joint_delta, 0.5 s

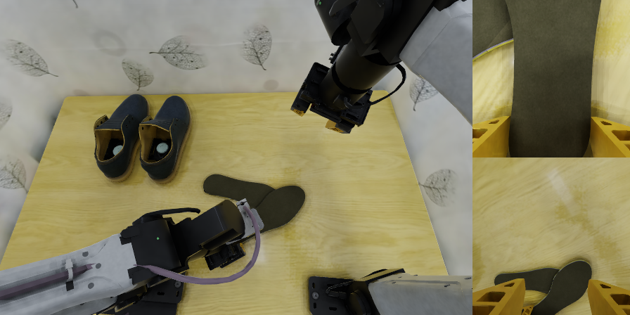R joints 20 93 91 -77 0 44, 307 -116 200, 18 7 -98, -39 -91 -14, 46. L joints -61 62 19 -21 0 -1, 110 37 13, 22 -38 -90, -86 -50 0, 55. Camera 54 1 562, 41 6 -91, 7 -100 -4

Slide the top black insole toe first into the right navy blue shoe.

L588378697143522483487
